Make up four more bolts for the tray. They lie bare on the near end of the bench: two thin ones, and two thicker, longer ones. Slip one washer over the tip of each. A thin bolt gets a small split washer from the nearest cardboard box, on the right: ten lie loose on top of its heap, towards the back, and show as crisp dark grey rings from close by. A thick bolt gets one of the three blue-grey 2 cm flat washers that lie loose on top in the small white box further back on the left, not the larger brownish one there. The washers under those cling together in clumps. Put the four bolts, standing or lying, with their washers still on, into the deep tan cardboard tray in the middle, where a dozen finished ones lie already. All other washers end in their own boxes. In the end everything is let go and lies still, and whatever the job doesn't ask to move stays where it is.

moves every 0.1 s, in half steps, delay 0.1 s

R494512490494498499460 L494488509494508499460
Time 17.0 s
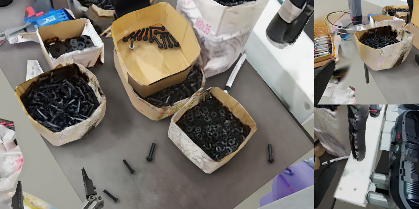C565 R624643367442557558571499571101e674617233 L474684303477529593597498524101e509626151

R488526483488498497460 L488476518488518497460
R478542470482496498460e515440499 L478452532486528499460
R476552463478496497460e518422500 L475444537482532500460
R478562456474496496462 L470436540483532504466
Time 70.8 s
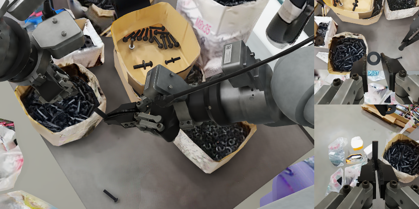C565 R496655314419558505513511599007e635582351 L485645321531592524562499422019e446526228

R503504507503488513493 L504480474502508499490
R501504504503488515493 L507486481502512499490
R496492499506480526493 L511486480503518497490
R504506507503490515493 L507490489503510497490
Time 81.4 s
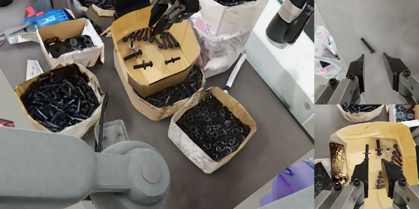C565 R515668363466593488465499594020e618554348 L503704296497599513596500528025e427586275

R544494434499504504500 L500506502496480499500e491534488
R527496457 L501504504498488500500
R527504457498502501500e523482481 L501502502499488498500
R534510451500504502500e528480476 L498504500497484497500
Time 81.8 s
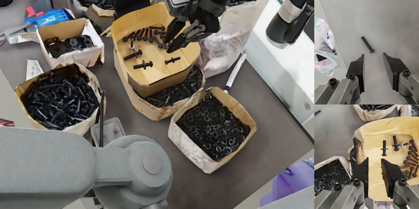C565 R522666354464593489468498595020e627551343 L503705296496599510592499538025e426590274

R543516438500504502500 L498506501496482499500
R527510457 L497504503498488500500e496524491
R525522463498504501500 L501502504498488500500e495526488
R529538464e514500493 L500504500497482497500
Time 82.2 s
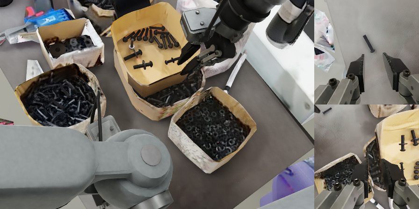C565 R528668345462592490470498595020e633549340 L503705296496600508588500547025e425593273

R539550448496504499500e512502495 L501506502497480497500
R526530467 L498504501498488500500
R518536475498504501500 L499504504498490500500
R518554477 L500504502497484497500
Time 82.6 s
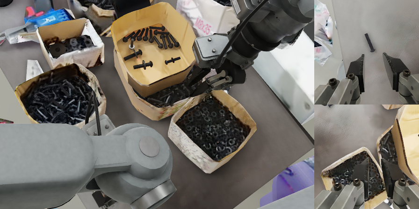C565 R533676338461592491473498596020e635551339 L503706296497600505583500556025e425596272

R527570465496504499500e495530519 L500504502497482497500
R518544477e493516513 L498504501499488498500
R511546486496502499500 L498504501499488498500
R506554493 L498504501498484500500
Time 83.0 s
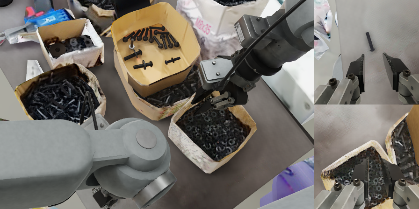C565 R536686334460591491475499597020e634556342 L503706296498600503577500564025e424597271

R512560493497504497500 L499504504498484500500e497524487
R507546496 L500504502499488498500e495524486
R504536499 L500504502499490498500
R501530502 L498502501498492500500
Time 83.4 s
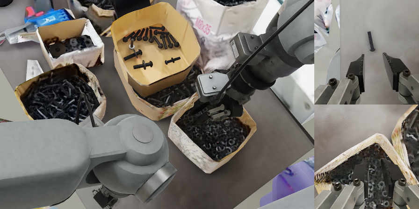C565 R537696332461591490476500597020e631561347 L503707296499600501571500571025e424600269

R501526502 L498502501500494500500
R501522502e500522508 L498502500500494500500
R501518502e503520507 L500502500
R501514504 L500502500499496498500
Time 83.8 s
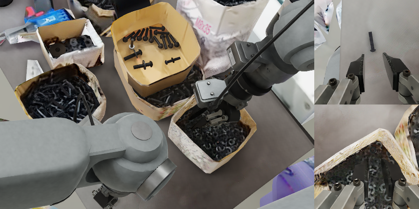C565 R538700332461592490476500597020e630564349 L503707296499600501568500573025e424601268

R499512506 Le496512489
R499512504 L495504503500496500500
R499512504 L500502500
R499512504 L500500500500496500500
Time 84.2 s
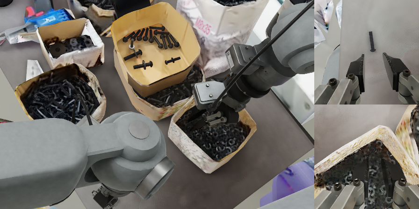C565 R538702332461592490476501597020e629566349 L503707296500600500567500574025e423602267

R499508504 L500500500
R499504504
hold
hold
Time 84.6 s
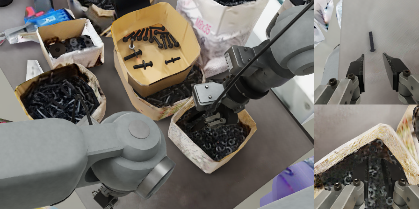C565 R538704332461592490476501597020e629567350 L503707296500600500566500575025e423602267

hold
R499510504 L493514504500496500500
R499518504 L490528508500494500500
R501518502 L488532505
R500516502 L491528504500496500500
R500512502 L493520503
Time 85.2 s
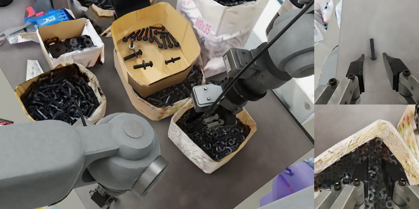C565 R537706332461592490476500597020e627569351 L502712297500600501564500577025e423604266

R500510502 L496516499
R500506502 L500510500
R501506502 L500508498
R503506503 L500506498
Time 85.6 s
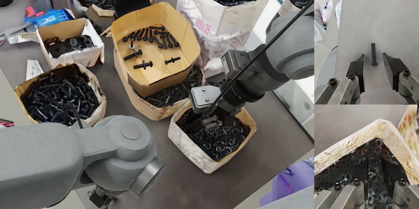C565 R537708332461591490476500597020e627570352 L501714298500600501563500578025e423606266

R503506503 L500506498
R503506503500500498479 L500506498498500500476
R504506501500500498479 L500506498498500500476
R504504501500502500488 L499504496498498501486
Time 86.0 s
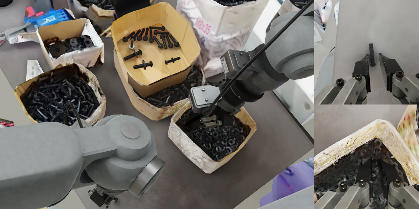C565 R537708333461591490476500597011e626570352 L501714298500600501563499578009e423606266

R506504501500502500490 L499502494
R506504499500500498490 L499502494
R506504499500500498490 L499502494
R504496499 L499496494
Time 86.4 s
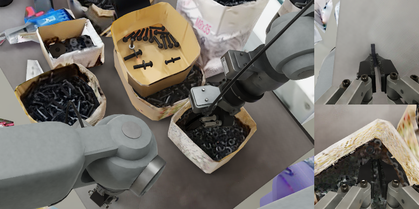C565 R537708333460591490476500597010e627570352 L501714298500600501562499578005e424606267

R504488499 L499488494
R502478500 L500478498
R498470500 L503468505
R496478499 L503476507
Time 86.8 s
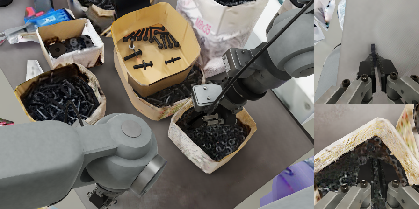C565 R538706333462592491476500597010e627568351 L501712297499600499562501578005e423605266

R497490497 L503488507
R497496495 L501494504
R499496496 L503496505
R499496498 L503496505
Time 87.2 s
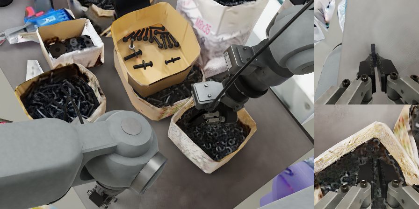C565 R538704333461592491476500597010e628567350 L501710297499600500562501578005e423604266

R498496500 L501496502
hold
hold
hold
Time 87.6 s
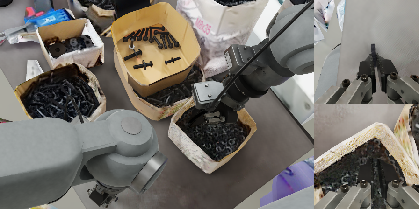C565 R538704333461592491476500597010e629566350 L501710297500600500562500578005e423603266

hold
R498470500 L503486505504510499496
R498440500 L504474507508520500496
R498430501 L509464514514528501496
R498432501501500502490 L513458522516532502496
R500442502499500504490e542478469 L518460527516534502496
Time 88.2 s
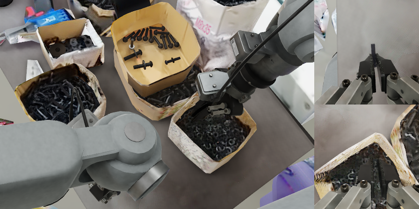C565 R537693333461592490477501597010e634561345 L502704300500600507574495567005e422600266

R501450502e540484470 L519462531516536502496
R503454503501500504490 L523466534515536499496
R502452500 L522468536516534500496
R506456501499500504490 L522468538518534500496
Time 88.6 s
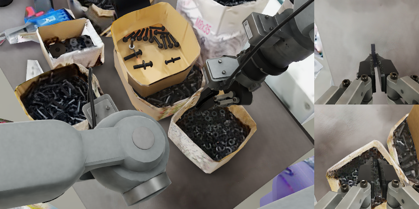C565 R538682333458590489476501597010e641557339 L507697307503598519589488545005e422594266

R504454501 L525468535516534500496
R505456503501500504490e524476469 L523468534516534500496
R506454501 L523468534516534500496
R508456502499500504490 L521466532517532498496
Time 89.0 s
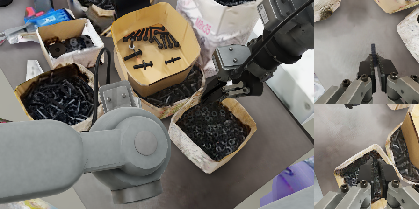C565 R539673332456589489476500597010e647554333 L512690315510595529597484519005e422589266

R505456503 L521464532519532498496
R507456506501502504490 L522462528519532498496
R505454503 L525462524519532498496
R506456501500500502490e516476465 L523460524519530498496
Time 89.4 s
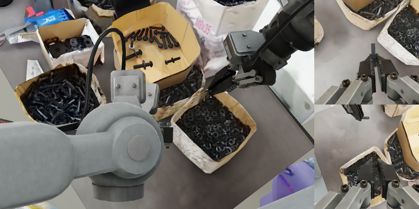C565 R540663332453588488476500597010e653552326 L518682322520590539598481492005e421586262

R506454501499500504490e512474466 L526460520519530496496
R509456506 L526458520520530494496
R507456506501500504490 L525458516520530494496
R501454502501500506490 L521460517520530494496
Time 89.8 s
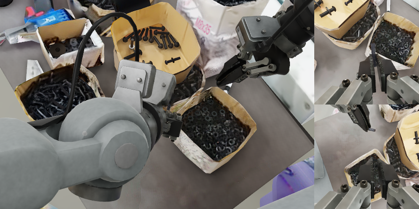C565 R541654332451586487476501597010e657549320 L524673326533583545592481466005e419583255

R497454503500502508490e516488469 L520462513520528494496
R488462499498500510490e507488479 L511470515522526493496
R482474498497500512490 L510474511521528490496
R478486499497502512490 L503484507519526490496
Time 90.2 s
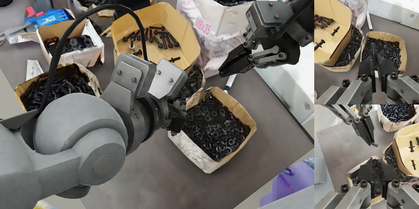C565 R539646331446583486476501597010e660548315 L530664328549572549581484443005e417584246

R476492498499502512490 L500486508521524489496
R479500495498500510490 L501490506522524487496e496506464
R481504493496500507490e495506511 L499494506520524486496e498506473
R490504500 L495498505520522486496
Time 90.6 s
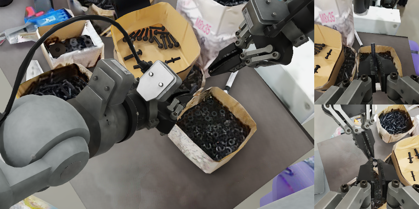C565 R534644330439578485476500597010e661551316 L532659329565559548565488425005e416586237

L494498507520520484496
L495500503519520482496
L495500505519520480496
L492502506518518477496
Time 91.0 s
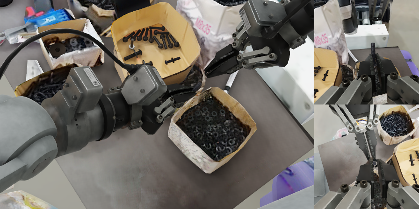C565 R534644330438577484476501597010e661551317 L533656329580541544550494414005e415589236

L495502505516518477496
L497502505516518475496
L497500505516518475496
L495508505508508485496
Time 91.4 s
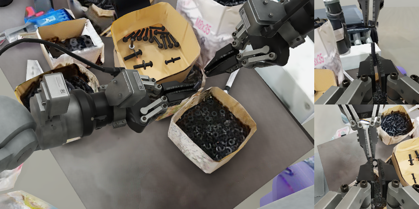C565 R534644330438577484476501597010e661551317 L533654329592519535536498407005e416594241

L496504507506508483496e507514539
L501492502510514474496e510526554
L497508503506508485496
L497510503503504486496
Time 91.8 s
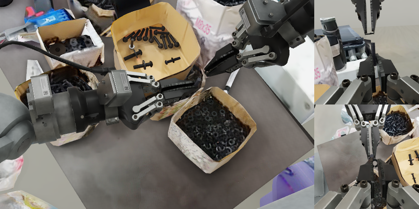C565 R534644331438577485476501597010e661551317 L533652329596503528528500404005e417599250

L500496500507508479496
L500504502503506488496
L499510506
hold
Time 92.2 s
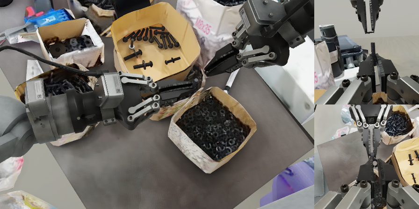C565 R534644331438577485476501597010e661551317 L533652329597493524524500403005e419603254

hold
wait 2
R491504496499500506490
R483510494497500512490
R486512490495500513490
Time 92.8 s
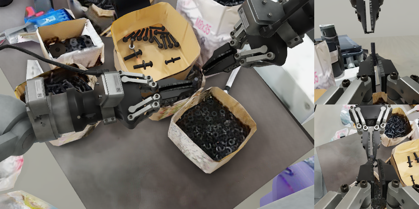C565 R532645331436575485476500597010e661552318 L533652330597493524524500403005e419603254

R490510489495500513490
R496510493496500507490
R501510494
R500508498
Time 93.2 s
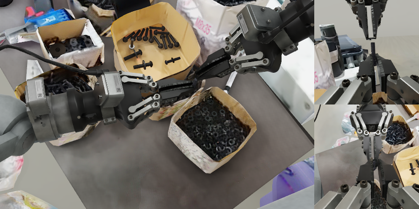C565 R530646330431570483476500597010e663557319 L533652330597493524524500403005e419603254

R499508498
R499508498
R497506497
R497506497
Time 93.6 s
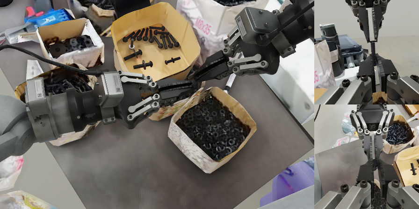C565 R530648330431570483476500597010e662557320 L533653330597493524524500403005e419603254

R497504497
R497502497
R495502497501500496490
R499502498503500488490 L500496498
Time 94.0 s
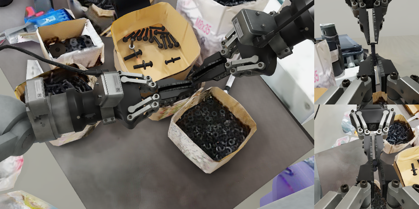C565 R529648329431571483476500597010e660555321 L532653330597493525525500403005e419603254

R500502498504498482490 L503496497
R502502499507498481490 L503496497
R500500500507500481490e466464506
R500498500505500489490
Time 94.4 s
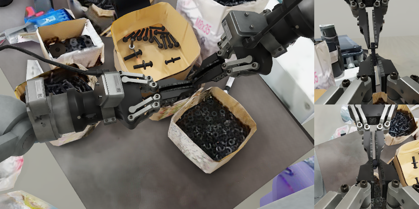C565 R530649329441579485476501597010e654548323 L533652330597493524524500403005e419603254

hold
hold
hold
R500500500500500500514
R500500500500500500509
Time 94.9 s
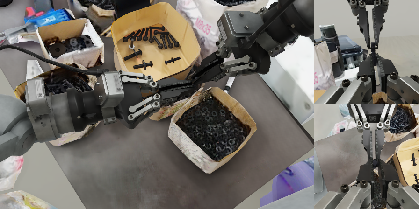C565 R530649329443581486476500597011e652546323 L533652330597493524524500403005e419603254

R500500500500500500507
hold
hold
hold
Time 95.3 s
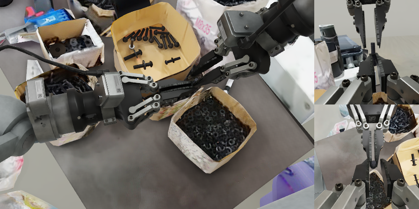C565 R530649329443581486476500597018e653547322 L533652329597493524524500403005e419603254

R516488504
R531478507
R544466512 L497504512498498510496
R552460514 L495508521496498518496
R536470515 L496498518499498512496
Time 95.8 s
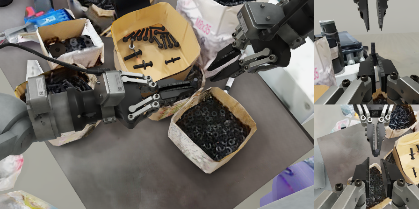C565 R537644330444581485475500597018e660549316 L533654331597498525525499403005e418602254

R527472515 L494504525495498519496
R537468511e523494456 L492514535490496533496
R522476509e508482465 L489504547493496537496
R508492508 L490504543494498536496
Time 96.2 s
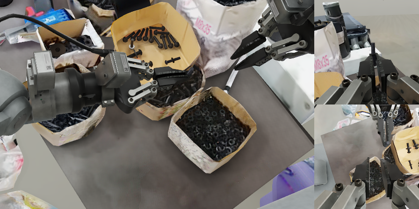C565 R543638332443581486476500597018e666551309 L531657337595518527528498404005e418594254

L492506543492498535496
L492508543491496537496
Re489480495 L492506543492496535496
Re487476493 L492506541490496535496
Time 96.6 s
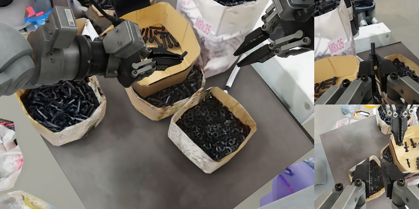C565 R544638333443581486476500597018e666550307 L528660346585544528532499405005e420584259

L492508543489496537496
L491506547489496537496
L491508549490496535496
L491508549490496535496
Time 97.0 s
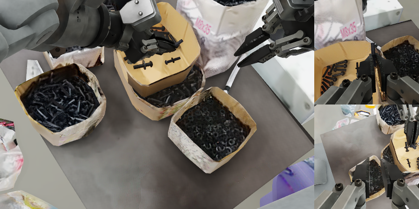C565 R544638333443581486476500597018e665548306 L526664354569568525535498406005e426574268

L489512547489496537496
Re491484496 L491514547489496537496
Re491484496 L492522541489496537496
L492530535488496534496
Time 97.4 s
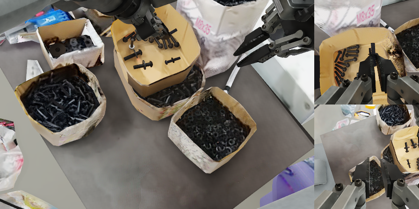C565 R544638333443581486476500597018e664546306 L523668362548586519539499408005e436565281

L495546521490496526496
L497558514493498519496e564478552
L500572502496498509496e548494540
L493574503501500506496
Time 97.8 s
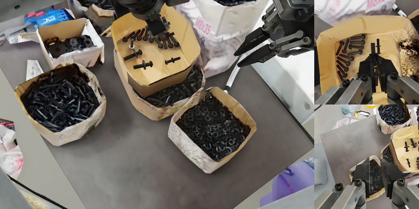C565 R544638333443581486476500597018e664546306 L523678366533593514541499409005e448561292

L496548501
L502540499
L503540505
L500544498
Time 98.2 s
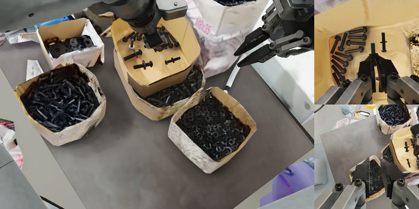C565 R544638333443581486476500597018e664545306 L522688366531594515541501409005e451565296

L502532499
L501514502e508502508
L502506500
L499500504500500500514
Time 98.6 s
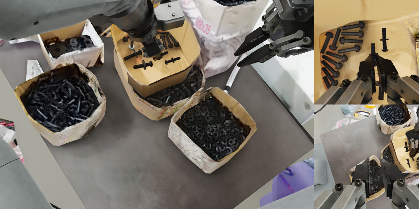C565 R544638333443581486476500597018e664545306 L522694366531594514541500409005e451568298

L501498502500500500510
L503498503500500500507
L503498503
hold
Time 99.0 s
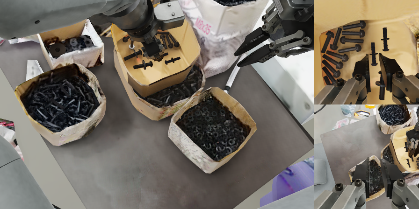C565 R544638333443581486476500597018e664545306 L522694366531594514541500409014e452567298

hold
L502478500
L502456500
L501434502
L500428502
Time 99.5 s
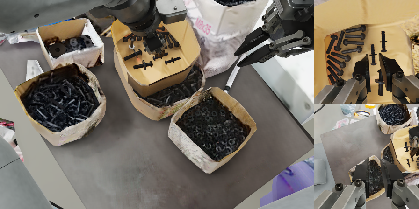C565 R544638333443581486476500597018e664545306 L522688366531594514541499409014e452564297

L500450502
L500450500
L499440496e511450480
L501446504e514454483
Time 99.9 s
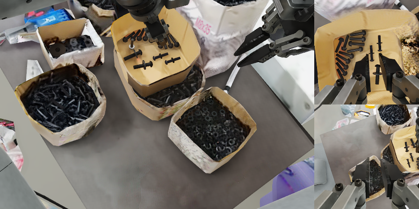C565 R544638333443581486476500597018e664545306 L522677366532594513542499409014e452557293

L490456500
L484460488
L483456494
L487464495e507466479
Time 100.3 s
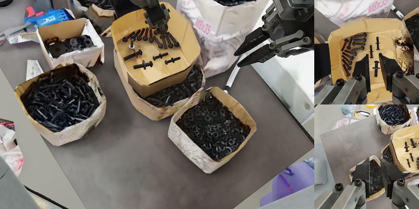C565 R544638333443581486476500597018e664545306 L520667365531594514541500409014e453549289

L485474494e510468482
L483482494
L485488492
L489490493
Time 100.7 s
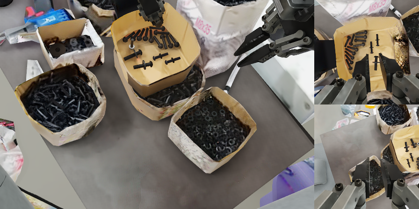C565 R544638333443581486476500597018e664545306 L518661365531594514541500409014e454544286

L491492494
L493492496e510482492
L493492496e512482493
L491494496
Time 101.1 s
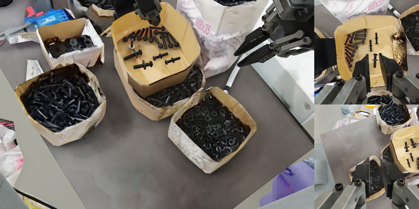C565 R544638333443581486476500597018e664545306 L516659364532594514541500409014e454542284

L493494494
L495496497
hold
hold
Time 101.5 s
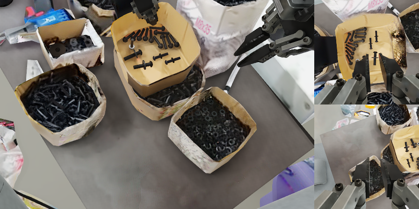C565 R544638333443581486476500597018e664545306 L515658363531594514541500409014e454541283

hold
hold
hold
hold
